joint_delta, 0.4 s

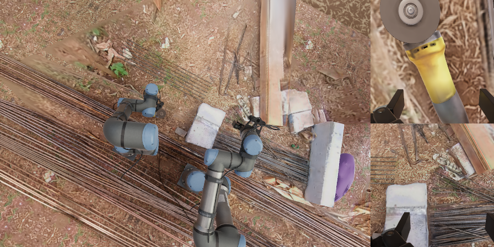R joints -73 -55 -111 -77 81 14, 377 -314 527, 48 -2 -88, 0 -100 2, 88. L joints -68 -92 -146 -41 95 123, 305 261 92, -17 3 -99, -96 21 17, 88. Camera 0 1 1686, 20 -2 -98, 45 -89 11

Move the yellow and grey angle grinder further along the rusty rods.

L526379471641480365500
